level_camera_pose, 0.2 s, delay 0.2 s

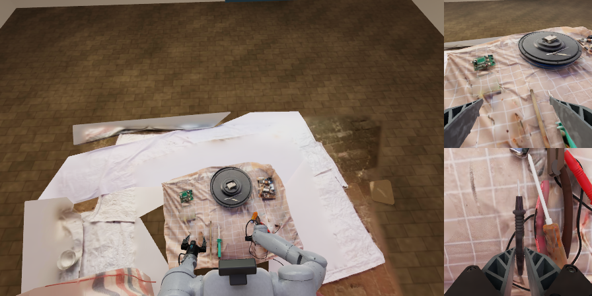R 199 1527 172, 0 100 0, 100 0 3, 9. L -164 1382 172, 9 62 78, 99 0 -11, 83. Camera 1578, -1 87 49, 100 1 0
R550882293500600500600500503009 L459846293509562578599500489083

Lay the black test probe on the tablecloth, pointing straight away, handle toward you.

R552888276500599489600500503000
